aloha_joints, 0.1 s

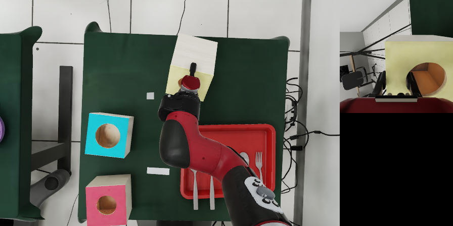R joints -22 -33 9 108 4 -38 179, 775 -43 208, 79 -20 -58, -57 13 -81, 32. Camera 666 35 1050, -2 -1 -100, -1 -100 1
[-0.387, -0.567, 0.165, 1.878, 0.063, -0.666, 3.117, 0.72]

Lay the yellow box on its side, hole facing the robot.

[-0.458, -0.390, 0.174, 1.868, -0.180, -1.040, 3.170, 0.00]
